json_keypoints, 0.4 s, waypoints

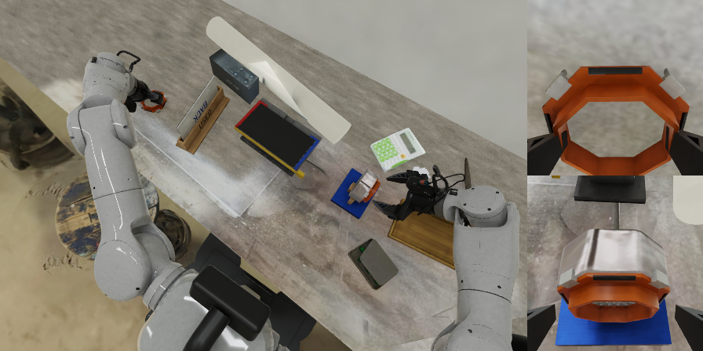R 526 -182 136, 3 68 -73, 100 -3 1, 84. L 409 690 26, 33 10 -94, -29 96 0, 76. Camera 119 -26 954, 28 20 -94, 57 -82 0
{"right": {"points": [522.2, -263.4, 223.7, 473.9, -180.1, 135.3, 577.5, -182.9, 136.8]}, "left": {"points": [370.0, 678.1, 138.6, 395.0, 736.2, 25.8, 423.4, 644.1, 25.8]}}

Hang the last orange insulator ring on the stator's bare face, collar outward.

{"right": {"points": [523.3, -263.4, 223.8, 473.9, -180.3, 135.9, 577.5, -182.8, 136.4]}, "left": {"points": [370.1, 678.2, 138.0, 401.7, 715.4, 25.3, 417.1, 665.4, 25.3]}}
